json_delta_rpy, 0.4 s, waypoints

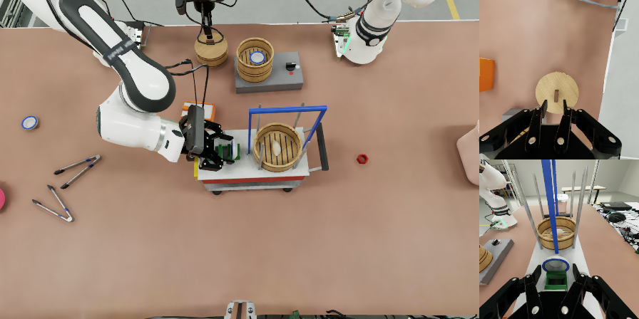R 531 -13 212, -3 81 -59, 100 4 -1, 74. L -13 -110 131, 1 1 -100, -100 -7 -1, 40. Camera 829 27 933, -35 -2 -94, 0 100 -2

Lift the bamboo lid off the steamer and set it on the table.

{"right": {"position": {"x": 0.5, "y": -0.4, "z": 0.7}, "grip": 0.83}, "left": {"position": {"x": 1.0, "y": -1.1, "z": -40.1}, "rotation": {"roll": 0.0, "pitch": 1.0, "yaw": -2.4}}}
